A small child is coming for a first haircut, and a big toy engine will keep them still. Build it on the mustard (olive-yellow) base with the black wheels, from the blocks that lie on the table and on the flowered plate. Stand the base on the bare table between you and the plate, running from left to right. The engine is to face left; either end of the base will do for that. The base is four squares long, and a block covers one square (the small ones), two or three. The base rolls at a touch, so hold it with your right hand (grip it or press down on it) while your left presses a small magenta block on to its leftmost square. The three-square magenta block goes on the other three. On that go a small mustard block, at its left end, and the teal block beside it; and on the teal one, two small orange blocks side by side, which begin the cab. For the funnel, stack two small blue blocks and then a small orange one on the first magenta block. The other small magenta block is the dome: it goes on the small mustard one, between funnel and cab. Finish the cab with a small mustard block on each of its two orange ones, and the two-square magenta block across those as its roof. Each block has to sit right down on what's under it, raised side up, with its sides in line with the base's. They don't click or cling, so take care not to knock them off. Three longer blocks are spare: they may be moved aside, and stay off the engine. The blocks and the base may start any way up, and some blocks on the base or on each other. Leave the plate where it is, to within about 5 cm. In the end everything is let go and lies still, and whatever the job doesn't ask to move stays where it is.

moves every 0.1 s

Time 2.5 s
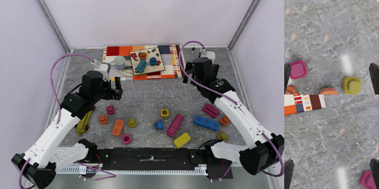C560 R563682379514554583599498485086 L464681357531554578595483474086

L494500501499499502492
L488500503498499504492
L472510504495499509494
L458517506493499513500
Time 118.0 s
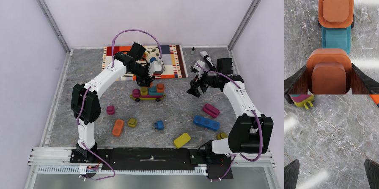C560 R556702376429557542550500586074 L504703379568573503499504400042

L508517506500497499490
L506516503499497500490
R501503500 L505513502
R501503500 L505510502
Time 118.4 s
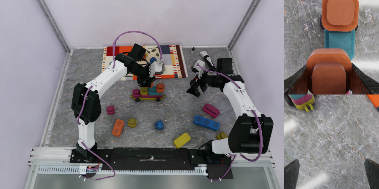C560 R556702377428556542550499587074 L504705380569573503500505400042

R501503500 L504510501
R501503500 L504510501
R501503500 L504510501
R501503500 L503509500
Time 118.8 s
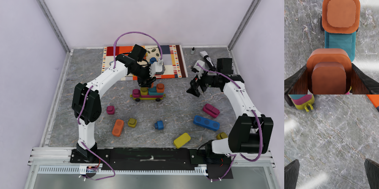C560 R556702377428556542550499587074 L505707380568573504501504400042

R501503499 L502506500
R501503499 L501502501
R500502500
L500498501
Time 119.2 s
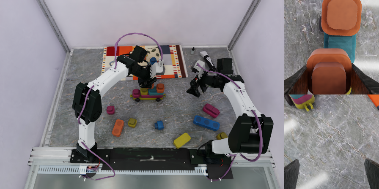C560 R556702376428556542550500587074 L506708380568573504502503400042

hold
L500498500
hold
hold
L500498500
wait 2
L502500498
L504501497501502500490
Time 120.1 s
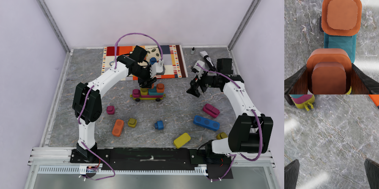C560 R556702376428556541550500587074 L506708380568573504502503400042

L506503495500503500490
L507504493500503501490
L505504494500503501490
L505505494500503501490
